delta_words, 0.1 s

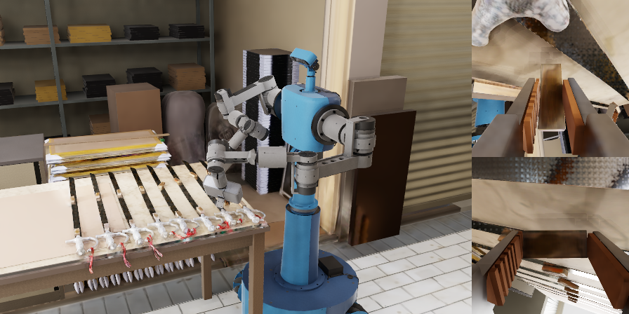R -120 771 1908, -61 79 10, 22 29 -93, 40. L -36 762 1591, 10 74 66, -93 -16 33, 14. Camera 806, 0 34 94, 100 0 0

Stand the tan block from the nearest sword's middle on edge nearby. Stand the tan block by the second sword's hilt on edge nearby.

R left 2 down 2 away 1 tipnear 4 cw 7 tipleft 1 close 5 L right 2 down 2 away 1 tipnear 2 ccw 2 tipright 2 close 4
